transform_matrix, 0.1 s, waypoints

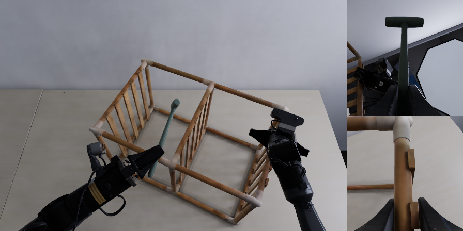R 349 -293 331, 60 -25 -76, -37 -93 1, 21. L 188 48 539, 63 -78 9, -34 -17 93, 12. Camera -33 -13 1056, 52 5 -85, 7 -100 -1
right matrix: 0.713 -0.366 0.598 0.349 -0.270 -0.931 -0.247 -0.293 0.647 0.015 -0.763 0.331; gripper: 0.021
left matrix: 0.703 -0.338 0.625 0.188 0.608 -0.170 -0.776 0.048 0.368 0.926 0.086 0.539; gripper: 0.012

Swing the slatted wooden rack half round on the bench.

right matrix: 0.700 -0.366 0.614 0.376 -0.278 -0.931 -0.238 -0.281 0.658 -0.004 -0.753 0.349; gripper: 0.000
left matrix: 0.706 -0.337 0.622 0.188 0.606 -0.167 -0.778 0.038 0.366 0.926 0.086 0.529; gripper: 0.000
